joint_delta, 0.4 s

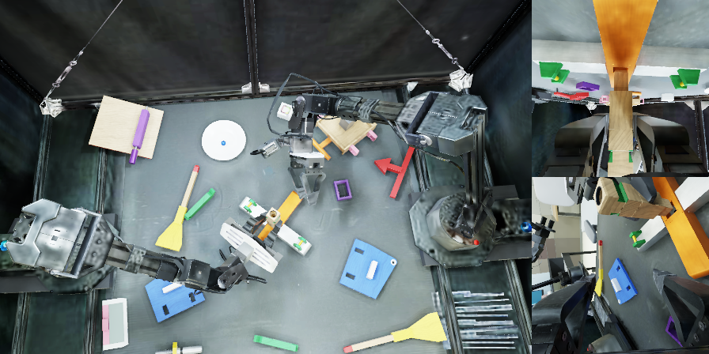R joints -38 28 6 50 96 -58, 73 -105 117, -89 9 -45, 46 16 -87, 67. L joints -16 24 22 82 52 50, 34 -25 85, 64 -56 -52, 64 77 -4, 23. Camera -160 -4 981, 32 -1 -95, -7 -100 -1

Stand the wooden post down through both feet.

R500500500500500500501 L503502497499501505477
